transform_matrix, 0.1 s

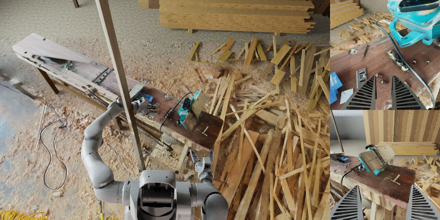R 332 -262 152, 92 -2 -39, -2 -100 0, 119. L 697 52 48, 33 -68 -66, -90 -43 -1, 38. Camera -161 -19 1346, 55 0 -83, 2 -100 2
right matrix: 0.391 -0.023 0.920 0.332 -0.010 -1.000 -0.021 -0.262 0.920 -0.001 -0.391 0.152; gripper: 0.119
left matrix: 0.276 -0.903 0.329 0.697 -0.594 -0.430 -0.680 0.052 0.756 -0.008 -0.655 0.048; gripper: 0.038

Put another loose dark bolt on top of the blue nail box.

left matrix: 0.277 -0.902 0.330 0.698 -0.595 -0.431 -0.679 0.048 0.755 -0.009 -0.656 0.039; gripper: 0.039
